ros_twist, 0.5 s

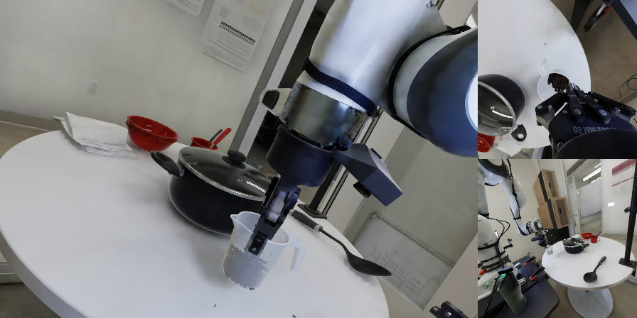R 368 146 126, 5 -6 -100, -65 75 -8, 4. Camera 121 451 321, 73 -64 -24, -53 -75 40

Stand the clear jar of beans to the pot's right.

twist: {linear: {x: 0.001, y: 0.000, z: 0.001}, angular: {x: 0.00, y: 0.00, z: 0.00}}
gripper: {position: 0.000}
